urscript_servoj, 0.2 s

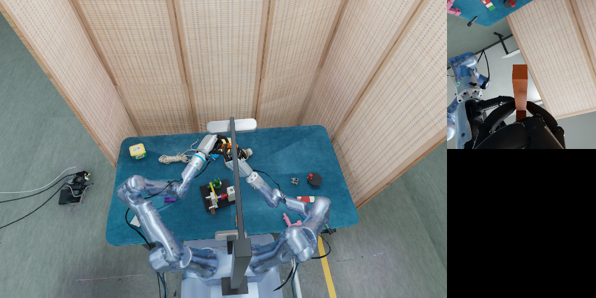R joints 37 -98 44 -92 56 -62 98, 437 -33 450, 93 30 -21, -10 77 63, 64, tips -38 91 124, -52 139 137, -52 87 95, -55 85 65, -70 83 53. L joints -76 -57 -15 -111 37 61 -15, 469 -14 411, -12 -97 -20, 90 -20 39, 11, tips 18 102 109, 43 108 134, 38 76 82, 48 74 63, 62 70 51. Camera -181 36 1406, 54 -2 -84, -6 -100 -1
servoj([0.6468, -1.7099, 0.7707, -1.6004, 0.9803, -1.0880, 1.7065]) # right
rq_move(83) # right
set_thumb([-0.038, 0.091, 0.124]) # right
set_index([-0.052, 0.139, 0.137]) # right
set_middle([-0.052, 0.087, 0.095]) # right
set_ring([-0.055, 0.085, 0.065]) # right
set_little([-0.070, 0.083, 0.053]) # right
servoj([-1.3217, -0.9865, -0.2573, -1.9424, 0.6434, 1.0585, -0.2624]) # left
rq_move(225) # left
set_thumb([0.018, 0.102, 0.109]) # left
set_index([0.043, 0.108, 0.134]) # left
set_middle([0.038, 0.076, 0.082]) # left
set_ring([0.048, 0.074, 0.063]) # left
set_little([0.062, 0.070, 0.051]) # left

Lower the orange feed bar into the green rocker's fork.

servoj([0.6136, -1.6974, 0.7637, -1.6575, 0.9814, -1.0769, 1.6783]) # right
rq_move(62) # right
set_thumb([-0.037, 0.091, 0.123]) # right
servoj([-1.3217, -0.9865, -0.2573, -1.9424, 0.6443, 1.0585, -0.2625]) # left
rq_move(255) # left
